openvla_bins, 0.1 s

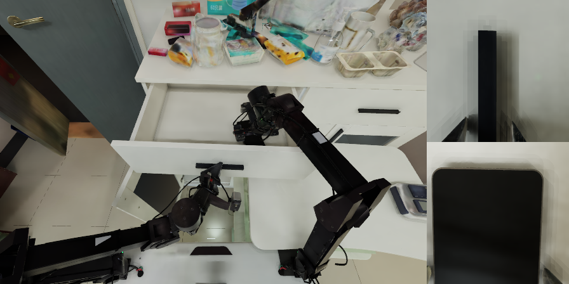R 145 -25 664, -7 24 97, 98 -17 12, 87. L 17 81 534, 46 -68 57, -5 62 78, 33. Camera 993, 0 -55 -83

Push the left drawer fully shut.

128 122 119 134 127 129 255 128 128 128 128 128 128 98
